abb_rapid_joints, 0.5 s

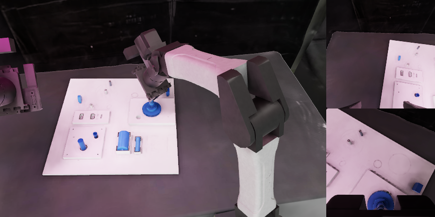R joints 22 111 88 -35 0 0, 424 -78 80, 49 20 -85, 38 -93 0, 10. L joints -1 72 72 -42 -1 0, 336 244 219, 74 0 -67, -1 -100 -1, 74. Camera -124 0 706, 62 -13 -77, -20 -98 1
T_ROB_R: MoveAbsJ [22.2,111.5,88.2,-34.8,0.2,-0.2], vmax, fine, tool0;
T_ROB_R: g_MoveTo 10.1;
T_ROB_L: MoveAbsJ [-1.1,72.4,71.6,-41.6,-0.7,-0.1], vmax, fine, tool0;
T_ROB_L: g_MoveTo 74.0;

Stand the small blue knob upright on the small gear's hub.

T_ROB_R: MoveAbsJ [22.1,111.7,88.2,-35.2,-0.2,-0.2], vmax, fine, tool0;
T_ROB_R: g_MoveTo 28.0;
T_ROB_L: g_MoveTo 73.8;
